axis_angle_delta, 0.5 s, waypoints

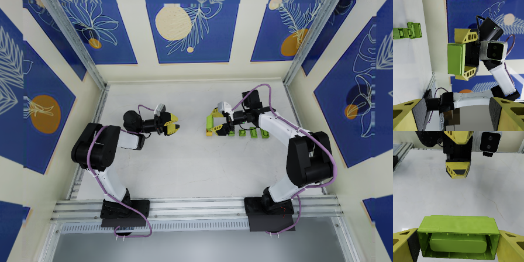R 319 -72 190, 4 94 -33, 100 -3 4, 63. L 324 80 184, 8 -100 2, -2 2 100, 56. Camera -113 -5 851, 51 0 -86, -2 -100 -1

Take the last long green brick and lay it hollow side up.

right position: -1.0 -7.7 -2.5; rotation: -0.97 0.23 0.09 17.9; gripper: 5.3
left position: -1.9 -0.7 -0.8; rotation: 0.20 -0.02 -0.98 6.2; gripper: 5.6
